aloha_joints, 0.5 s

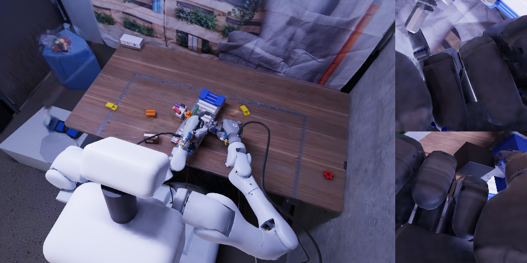R joints -57 -56 -31 -128 -23 -29 8, 514 -104 93, 21 42 -88, -97 21 -13, 13, tips -45 -153 236, -44 -174 237, -19 -136 143, 4 -133 146, 21 -137 140. L joints 65 -1 32 -86 40 -10 38, 521 -77 154, 58 -75 -30, 81 57 13, 20, tips -79 151 215, -78 179 215, -35 142 113, -14 142 110, 7 145 107. Camera -170 -242 1221, 48 18 -86, 34 -94 0
[1.134, -0.021, 0.555, -1.493, 0.691, -0.171, 0.664, 0.21, -0.079, 0.151, 0.215, -0.078, 0.179, 0.215, -0.035, 0.142, 0.113, -0.014, 0.142, 0.110, 0.007, 0.145, 0.107, -0.995, -0.976, -0.545, -2.226, -0.402, -0.501, 0.144, 0.13, -0.045, -0.153, 0.236, -0.044, -0.174, 0.237, -0.019, -0.136, 0.143, 0.004, -0.133, 0.146, 0.021, -0.137, 0.140]

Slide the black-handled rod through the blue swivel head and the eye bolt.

[1.132, 0.050, 0.538, -1.559, 0.718, -0.180, 0.603, 0.29, -0.080, 0.149, 0.215, -0.079, 0.182, 0.216, -0.035, 0.142, 0.114, -0.014, 0.142, 0.110, 0.007, 0.145, 0.107, -0.990, -0.971, -0.552, -2.226, -0.407, -0.506, 0.146, 0.00, -0.045, -0.153, 0.236, -0.044, -0.174, 0.237, -0.019, -0.135, 0.144, 0.004, -0.133, 0.146, 0.021, -0.137, 0.140]
